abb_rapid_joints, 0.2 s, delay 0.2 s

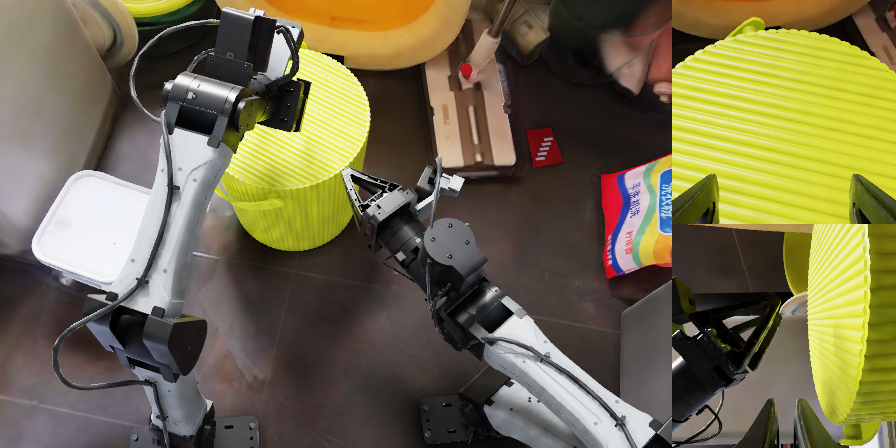R joints 35 49 34 14 2 90, 286 -43 315, 85 53 -1, -1 -1 -100, 11. L joints -23 105 123 -67 1 0, 422 46 330, 60 -27 -75, -41 -91 1, 64. Camera -102 19 1032, 41 -4 -91, -10 -100 0
T_ROB_R: MoveAbsJ [34.5,49.1,34.3,14.2,2.1,89.7], vmax, fine, tool0;
T_ROB_R: g_MoveTo 11.2;
T_ROB_L: MoveAbsJ [-23.3,105.0,123.3,-67.3,0.7,0.1], vmax, fine, tool0;
T_ROB_L: g_MoveTo 63.8;

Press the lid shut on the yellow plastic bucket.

T_ROB_R: MoveAbsJ [34.5,49.1,34.3,14.2,2.1,89.6], vmax, fine, tool0;
T_ROB_R: g_MoveTo 11.1;
T_ROB_L: MoveAbsJ [-23.3,104.2,122.8,-65.4,0.6,0.2], vmax, fine, tool0;
T_ROB_L: g_MoveTo 64.0;
